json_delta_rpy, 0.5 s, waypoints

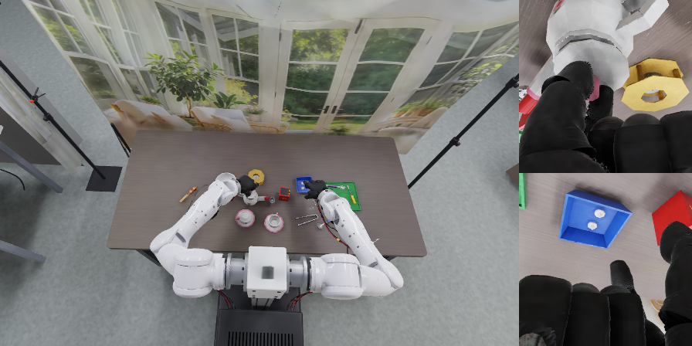R 467 -216 125, 6 59 -81, -99 11 0, 38, tips 4 -117 198, 9 -170 195, -3 -123 118, 10 -123 107, 24 -121 99. L 475 65 87, -20 -39 -90, 95 -28 -10, 9, tips -14 129 193, -16 148 189, -28 122 116, -12 121 111, 6 120 103. Camera -155 36 1408, 49 -1 -87, 2 -100 2

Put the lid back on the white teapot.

{"right": {"position": {"x": -0.5, "y": 61.6, "z": -8.3}, "rotation": {"roll": -5.7, "pitch": 0.6, "yaw": -1.0}, "grip": 0.43, "thumb": {"thumb_x": 0.4, "thumb_y": -0.1, "thumb_z": -0.1}, "index": {"index_x": 0.2, "index_y": 0.4, "index_z": -0.2}}, "left": {"position": {"x": -3.0, "y": 0.0, "z": -5.6}, "rotation": {"roll": 0.2, "pitch": 0.5, "yaw": -0.1}, "grip": 0.31, "thumb": {"thumb_x": -0.1, "thumb_y": 0.3, "thumb_z": -0.1}, "index": {"index_x": -0.7, "index_y": 1.7, "index_z": 1.1}}}
